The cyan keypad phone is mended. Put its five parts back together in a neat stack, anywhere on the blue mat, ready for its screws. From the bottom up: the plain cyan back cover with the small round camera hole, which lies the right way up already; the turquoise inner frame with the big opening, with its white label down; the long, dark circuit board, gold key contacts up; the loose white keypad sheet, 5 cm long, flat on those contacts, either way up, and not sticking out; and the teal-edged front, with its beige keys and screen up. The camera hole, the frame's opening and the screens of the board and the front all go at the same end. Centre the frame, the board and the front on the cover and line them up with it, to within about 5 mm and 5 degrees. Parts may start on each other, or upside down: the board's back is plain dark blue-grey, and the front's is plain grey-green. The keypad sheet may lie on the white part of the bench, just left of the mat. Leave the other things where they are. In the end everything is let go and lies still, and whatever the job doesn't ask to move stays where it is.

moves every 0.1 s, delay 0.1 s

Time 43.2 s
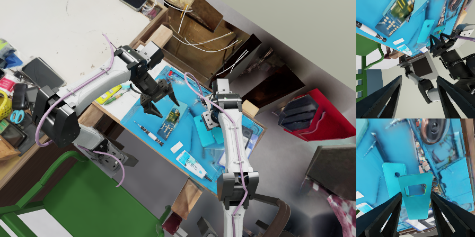C576 R535735302498600499593502536053 L494698304557565450581466548066

R480507501499505501500
R483508501499504501500
R486508498498504500500
R488507496498503500500
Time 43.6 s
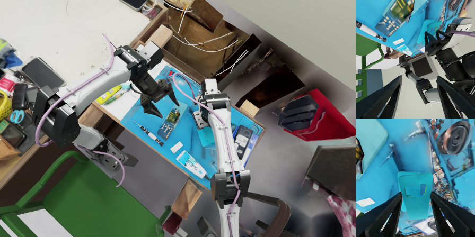C576 R529737304498600500594502534053 L494698304557565450581466548066

R488505497
R491505497
R495507498
R498509498
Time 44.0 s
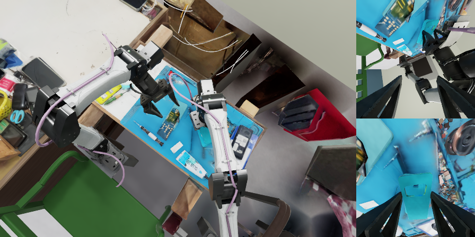C576 R526738303498600499595502532053 L494698304557565450581466548066

R499510498
R499511497
R499510497
R499508498
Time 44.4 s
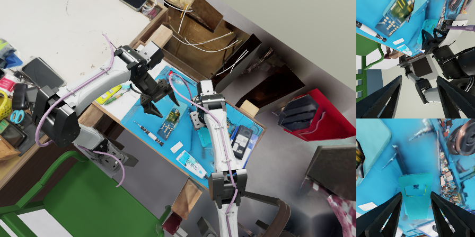C576 R526740303499600499595502532053 L494698304557565450581466548066

R499506499
R499505498
R499505498
R499504498
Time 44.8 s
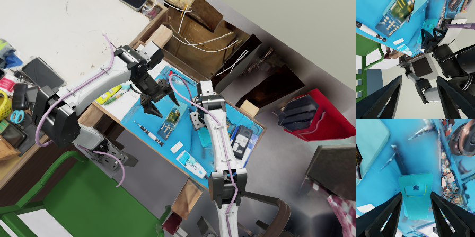C576 R526740303499600499595502532053 L494698304557565450581466548066

R499504498
R499504498
R499503498
R499502498
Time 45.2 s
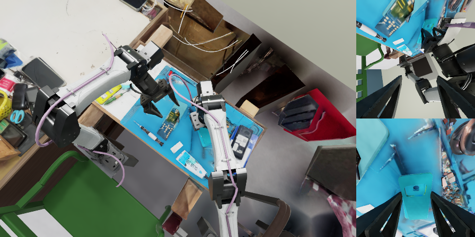C576 R526741303499600499595502532053 L494698304557565450581466548066

R499502498
R499503498
R498503497
R498504497
R498504496
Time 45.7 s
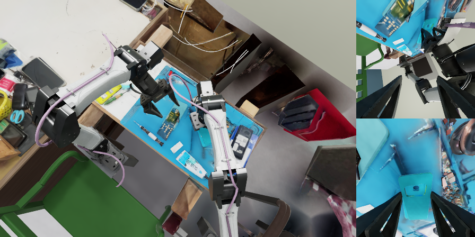C576 R526741303499600499595502532053 L494697304557565450581466548066

R498504496
R498504496
R498504496
R498504496
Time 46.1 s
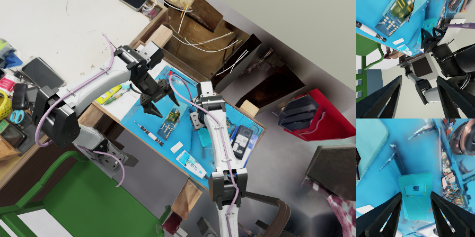C576 R526741303498600500595502532053 L494697304557565450581466548066

R498504496
R498504496
R498503496
R498504496
R499500498
R500497499
R499496498
R498495496
R498496494
R497496493
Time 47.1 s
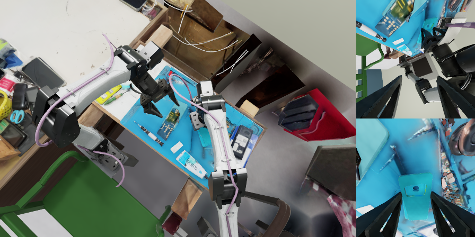C576 R526741303499600500595502531053 L494697304557565450581466548066

R497497492
R497498492
R497499493
R496499493
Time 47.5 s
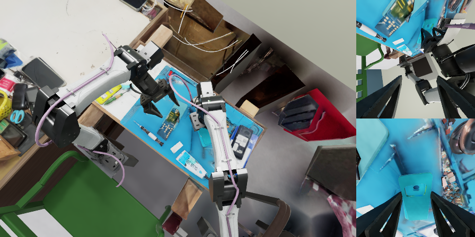C576 R526741303499600500595501531053 L494697304557565450581466548066

R497499493
R497499493
R497499493
R497499493
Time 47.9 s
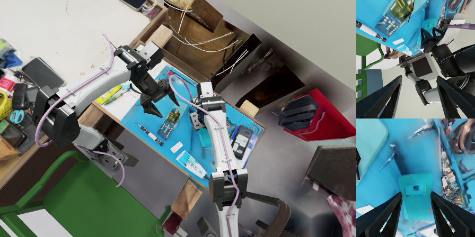C576 R526741303499600500595501531053 L494697304557565450581466548066

R497499493
R497499494
R497499494
R497499494
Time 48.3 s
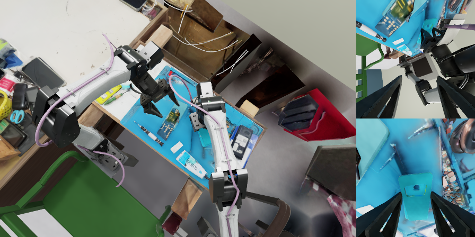C576 R526741303499600500595501531053 L494697304557565450581466548066

R497499495
R498499495
R499499496
R499499497
R499499497
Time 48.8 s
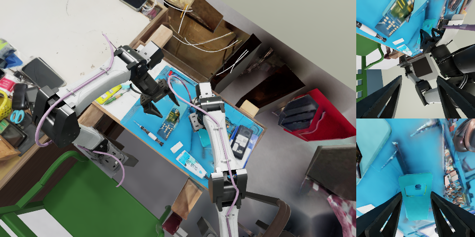C576 R525741302499600499595501531053 L494697304557565450581466548066

R500499497
R500499498
hold
hold
hold
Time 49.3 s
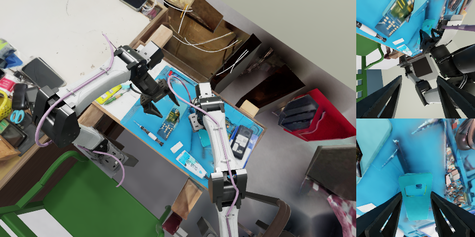C576 R525741301499600499595502531053 L494697304557565450581466548066

hold
hold
R500499501500501501515
R500499501500501501515
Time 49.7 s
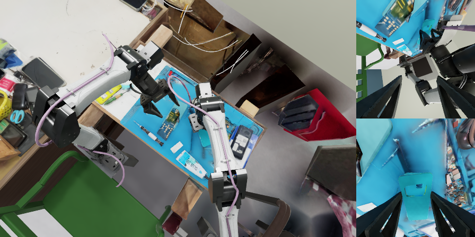C576 R525741301498600497595502531056 L494697304557565450581466548066

R501499504501501500509
R502500509504500500500
R502500511504500499500
R502501510504500499500
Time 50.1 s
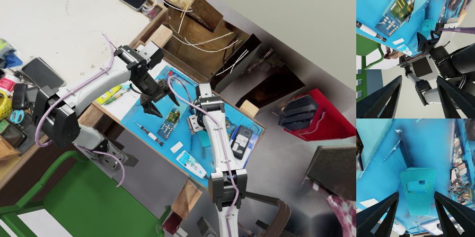C576 R525740299497600495595504531067 L494697304557565450581466548066

R502494509504500499500 L499505499504503500500
R502490505 L498511498509505501500
R503480502503503501500 L497519496515509502500
R505473498503505502500 L495526494518512504500
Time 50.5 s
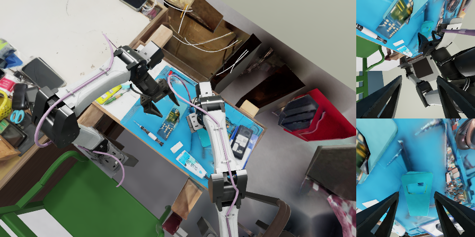C576 R524738301497600498595503531067 L494698304556567452582464545066

R508471490504511506500 L494532493520514506500
R508463487507515510500 L493534496521514507500
R510458491511519513500 L493534497522515507500
R510458501516521515500 L493533499523516508500
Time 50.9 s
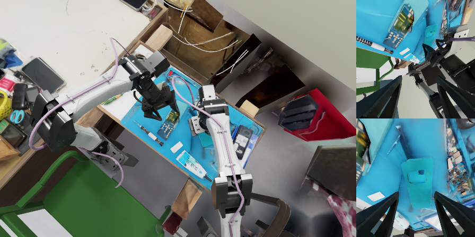C576 R526735295493600497597508523067 L493705301547578458588461526066

R507465503516521517500 L493532500523516508500
R505471501514520518500 L492533500522517509500
R503472502514519518500 L491533501521517510500
R503471502514519519500 L491532501521517510500
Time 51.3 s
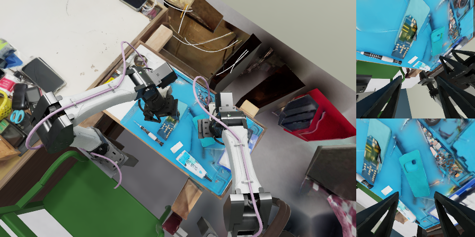C576 R530727292480598509598520503067 L492712299535588468593464502066

R503468501514518520505 L491533501520518511500
R504467501513518520505 L491535501519518512500
R505467500512517521500 L491536502519518514500
R504467499512516522500 L490538502518518515500
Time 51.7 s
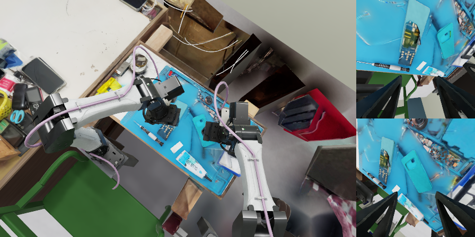C576 R533722289466592521592537487072 L491719297523595480594473478066

R504468497511516522500 L489538501517519515500
R503468497510514521500 L488535502515518514500
R501471500509510517500 L489528503512514512500
R500473501509508515500 L490523505509510510500
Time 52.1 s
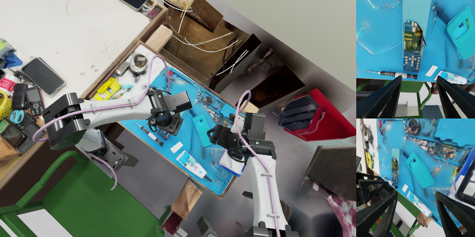C576 R536717286454583532580554474072 L491727295509599491590488458066

R500476500508507513500 L491519504507508508500
R501478497507507512500 L490518503506507508500
R502477498507506511500 L490518501505506508500
R501479500507504509500 L490517501504505507500
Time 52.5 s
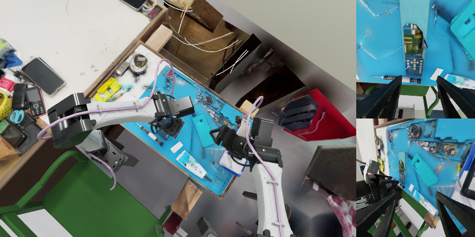C576 R537714284448577538571563468072 L490729296505600497587494451066

R501480500507504508500 L490515501503503507500
R500481498506504508500 L490513501502502506500
R501481496506504509500 L490512501502502506500
R501481499506503507500 L491512500501502505500
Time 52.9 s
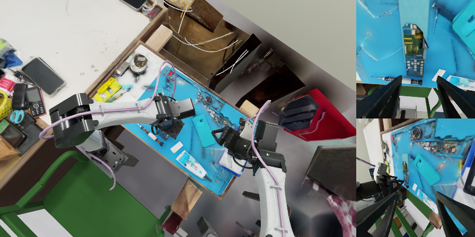C576 R537712283444572541564569466072 L490730296504600499586496449066

R500483501506501504500 L491512500501502505500
R499486501506500502500 L492510500501501505500
R499487501506500501500 L495506500501501503500
R499487501506500501500 L498502501
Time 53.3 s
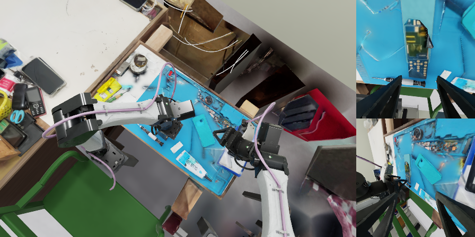C576 R538711283443570542561571464072 L488733296500600500585500448066

R499487500506499501500
R499489501505499501500
R500493501503500501500
hold
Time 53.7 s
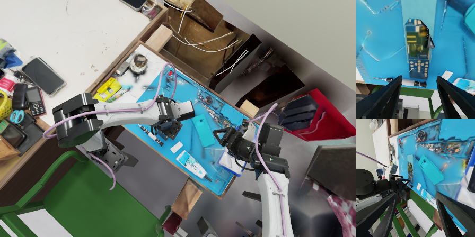C576 R537707283442568545560573468072 L488733296499600500585501447066

hold
hold
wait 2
L499507499
L499513499
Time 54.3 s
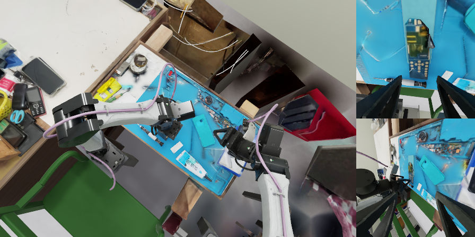C576 R537707283442567546560574468072 L488733296499600500585501447066

L499516499
L502513500
L504511501
L505509501
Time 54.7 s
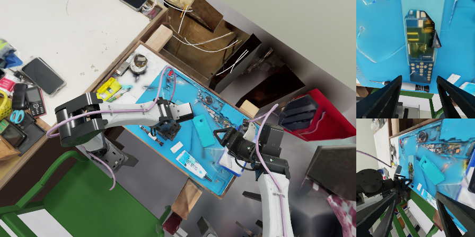C576 R537707283442567546560574468072 L487738296498600500585502447066

L503510501
L502510500
L502510500
L502508500
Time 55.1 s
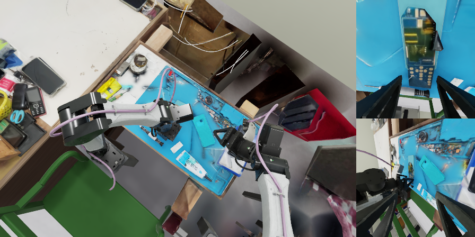C576 R537707283442567546560574468072 L487741296498600500585501447066

L503505500
L503503500
L502501500
hold
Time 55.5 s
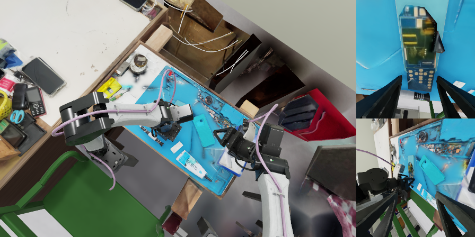C576 R537707283442567546560574468072 L487742296499600500585501447066

L501501500499499500495
L501501500499499500495
L501501500499499500494
L501500499499500500494
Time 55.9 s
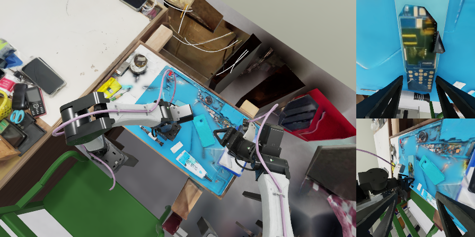C576 R537707283442567546560574468072 L487742296499600500585501447062

L501500499499500499494
L502499499500500499494
L501499499500500500494
L501499499500500500494
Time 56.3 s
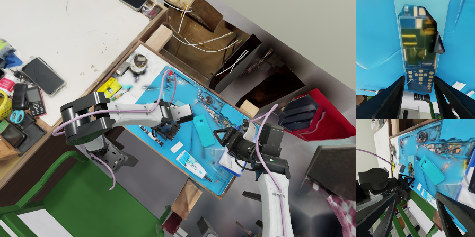C576 R537707283442567546560574468072 L487742296499600500585501447053

L500499500500500500494
L501500500500500500494
L501500500500500500495
L501500500500500500495
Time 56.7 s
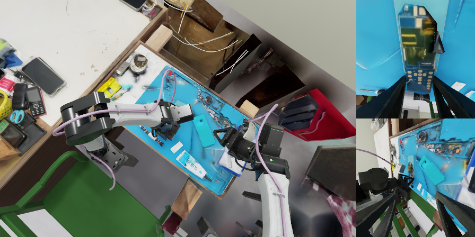C576 R537707283442567546560574468072 L487742296499600500585501447050

L501499500500500500507
L501500500
L501500500
hold
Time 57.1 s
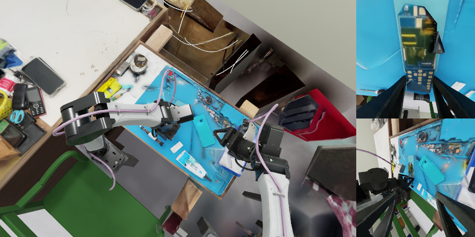C576 R537707283442567546560574468072 L487742296499600500585501447050

R502497497500502504500 L501493501
R504494494501504508500 L501486500
R507489490501507514500 L504478498500496499500
R507484489503508519500 L506472496500493499500
R507480490504508523500 L512473491500486499500
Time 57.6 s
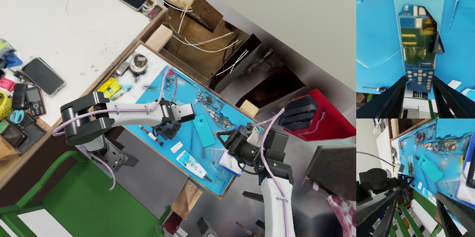C576 R540707280440564548552577463072 L489740296499600500586501448050

R506478491505507525500 L517476487500481499500
R505476490507505526500 L518484484500476500500
R505475489509504527500 L517491484499473501500
R506472488512501526500 L515497485499471503500
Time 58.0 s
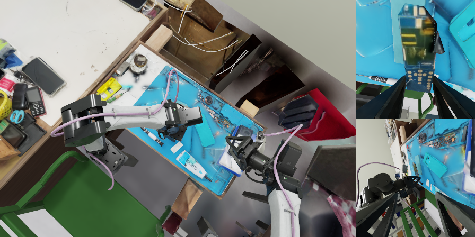C576 R544703276433548557529587460072 L496733292502600500592498462050

R507470488516499524500 L515499486499470503500
R506470489521496518500 L516497486499470502500
R505471488526495511500 L516497486499470502500
R503473491529493503500 L516497486499470502500
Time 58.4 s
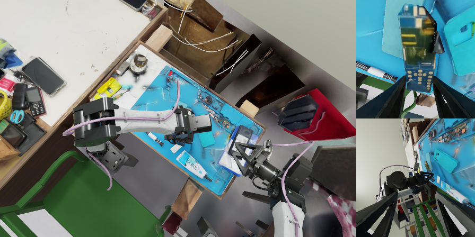C576 R548698271427526564507595469072 L503733287501600500599499487050

R503475493530493497500 L516498486499470502500
R502478497531493491500 L515498486499470502500
R501482497529494489500 L513498488500472502500
R500485498523495490500 L507498491500478503500
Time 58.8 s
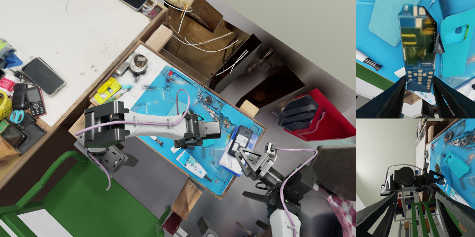C576 R549693269425510566508599493072 L510733283501600499599499513050

R500488498521496489500 L502500499500483503500
R500492499520497489500 L498503505500487503500
R500496498518498490500 L497504508500490503500
R499498500519498489500 L497503507500493502500
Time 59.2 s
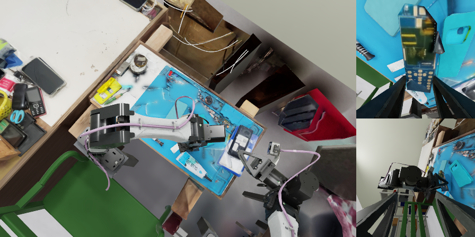C576 R549689268424505565517598513072 L512734281501600499596500528050

R500499501521498487500 L498500506500495502500
R497500503518499489500 L498499504500497501500
R495499505514499491500 L498499503
R493499506511499493500 L497499503
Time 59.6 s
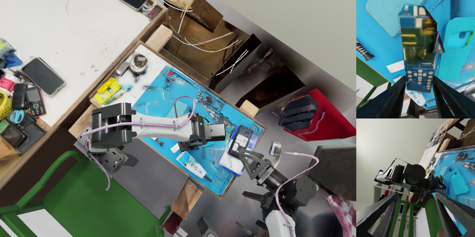C576 R549689268424501565526592529072 L512734282500600499595500531050

R494501507508500495500 L497499503
R496503506505500497500 L497499503
R498504505 L497499502
R500505505 L498499501
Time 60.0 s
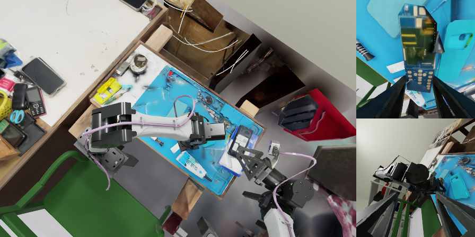C576 R548687269423500564530588536072 L512734283500600499595501533050

R500506504
R500506504
R500505504
R499503502
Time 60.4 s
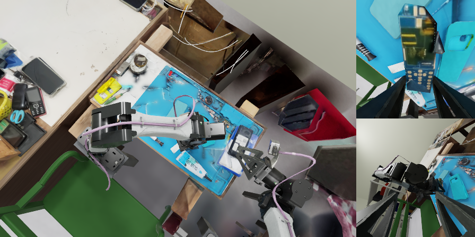C576 R548688269423500564530588537072 L512734283499600499594501533050

R500502501
hold
hold
hold
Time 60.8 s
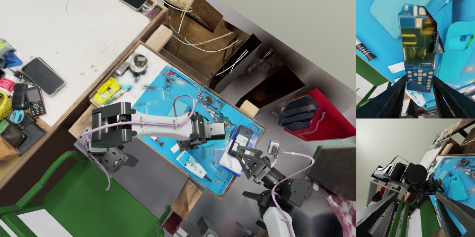C576 R548688270423500564531588537072 L512734283499600499594501533050

L510500503
L520501507
L530502510
L529504511
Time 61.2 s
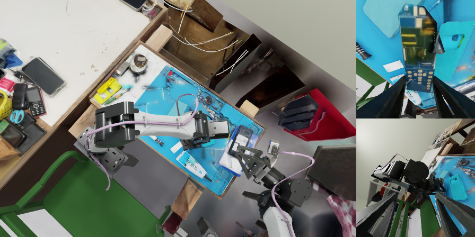C576 R548689270423500564531588537072 L516734284500600499594500534050

L523504509
L515503506501502502500
L510505504501503502500
L507506504501503502500
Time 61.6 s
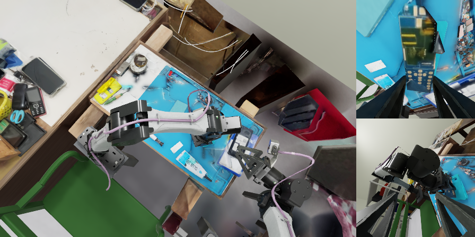C576 R548689270423500564531588537072 L526734287501600499594499535050

L507508504501503502500
L506508505501502502500
L503508504
L500508502
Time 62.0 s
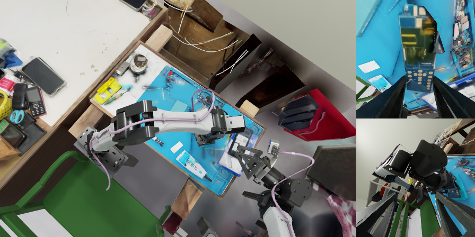C576 R548689270423500564531588537072 L529736288501600499594500535050

L499508501
L499509501
L499510501
L499510501
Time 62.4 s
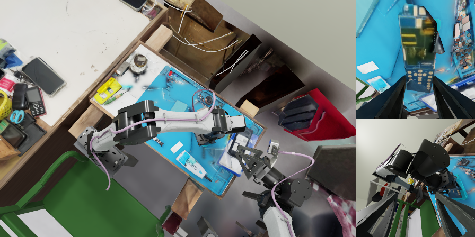C576 R548689270423500564531588537072 L529737288500600499594500535050

L500509501
L499509501
L499509501
L499509501
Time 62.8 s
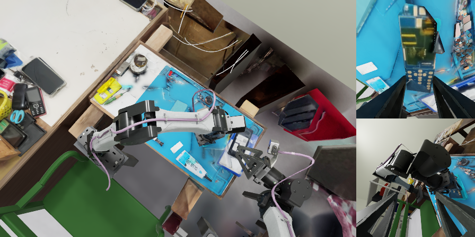C576 R548689270423500564531588537072 L529737288500600499594500535050

L498509501
L498508501
L497507501
L497505501
